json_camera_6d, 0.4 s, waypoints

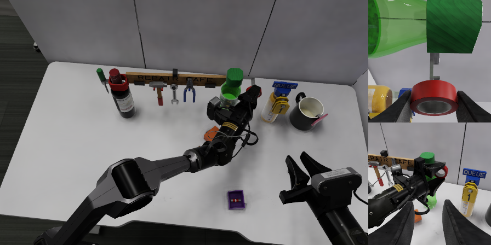R 241 81 622, -26 -70 67, 97 -20 16, 26. L 201 -81 849, 54 -74 40, 0 -48 -88, 43. Camera 938, 0 -46 -89
{"right": {"position": [0.241, 0.081, 0.622], "rotation": [-0.028, -0.689, -0.724, 0.966, -0.205, 0.158], "gripper": 0.026}, "left": {"position": [0.201, -0.081, 0.849], "rotation": [-0.842, -0.474, 0.258, -0.001, -0.477, -0.879], "gripper": 0.043}}

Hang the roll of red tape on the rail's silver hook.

{"right": {"position": [0.241, 0.081, 0.622], "rotation": [-0.030, -0.690, -0.723, 0.966, -0.206, 0.157], "gripper": 0.026}, "left": {"position": [0.200, -0.082, 0.848], "rotation": [-0.845, -0.472, 0.253, -0.005, -0.465, -0.885], "gripper": 0.032}}
